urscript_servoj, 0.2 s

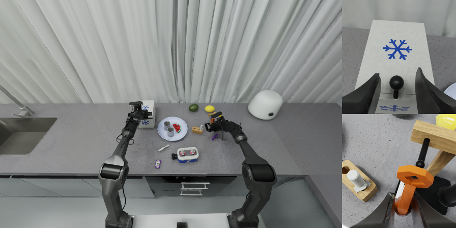R joints -2 105 -85 29 34 -44, 502 -245 96, 66 23 -72, 40 -91 8, 15. L joints -9 111 -108 12 35 -18, 562 223 181, 82 1 -58, 1 -100 0, 39. Camera -64 31 822, 69 0 -73, -2 -100 -2
servoj([-0.0284, 1.8317, -1.4910, 0.5081, 0.5888, -0.7733]) # right
rq_move(217) # right
servoj([-0.1525, 1.9328, -1.8837, 0.2106, 0.6123, -0.3181]) # left
rq_move(156) # left

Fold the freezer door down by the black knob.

servoj([-0.0278, 1.8696, -1.5246, 0.4981, 0.5883, -0.7595]) # right
rq_move(255) # right
servoj([-0.1511, 1.9510, -1.8482, 0.2251, 0.5657, -0.3388]) # left
rq_move(158) # left
